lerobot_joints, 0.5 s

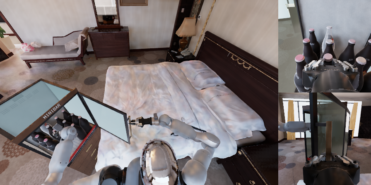R joints 6 46 -43 110 69 -11 -29, 388 151 419, -2 99 -14, 100 2 0, 17. L joints 112 -18 -83 -96 -108 15 -67, 349 828 314, 28 80 -54, 94 -34 0, 24. Camera -68 73 1261, 70 0 -72, 1 -100 1
{"right_j1.pos": 5.5, "right_j2.pos": 45.7, "right_j3.pos": -43.3, "right_j4.pos": 110.2, "right_j5.pos": 68.8, "right_j6.pos": -11.3, "right_j7.pos": -29.3, "right_grip.pos": 17, "left_j1.pos": 111.9, "left_j2.pos": -18.3, "left_j3.pos": -83.4, "left_j4.pos": -96.3, "left_j5.pos": -107.7, "left_j6.pos": 15.3, "left_j7.pos": -66.9, "left_grip.pos": 23}

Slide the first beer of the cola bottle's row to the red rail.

{"right_j1.pos": 5.6, "right_j2.pos": 45.4, "right_j3.pos": -43.2, "right_j4.pos": 110.1, "right_j5.pos": 68.9, "right_j6.pos": -11.2, "right_j7.pos": -29.3, "right_grip.pos": 0, "left_j1.pos": 113.8, "left_j2.pos": -26.0, "left_j3.pos": -87.1, "left_j4.pos": -108.6, "left_j5.pos": -106.4, "left_j6.pos": 18.6, "left_j7.pos": -70.3, "left_grip.pos": 0}
